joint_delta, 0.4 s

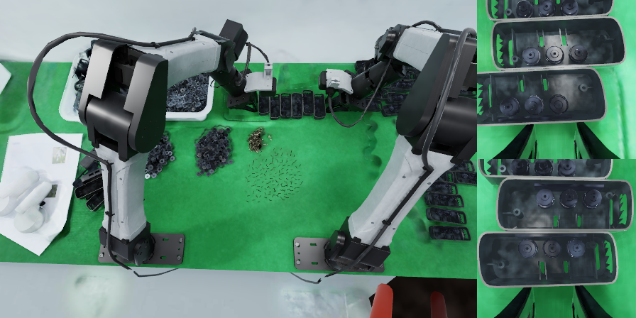R joints -14 126 91 -60 -29 -105, 398 -249 15, 4 49 -87, 100 -3 3, 27. L joints -24 128 94 -42 28 65, 399 -33 14, 0 -50 -86, -100 3 -2, 28. Camera 6 -18 604, 35 4 -93, 3 -100 -3

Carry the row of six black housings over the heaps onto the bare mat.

R503505486497491502499 L498507501495501492499
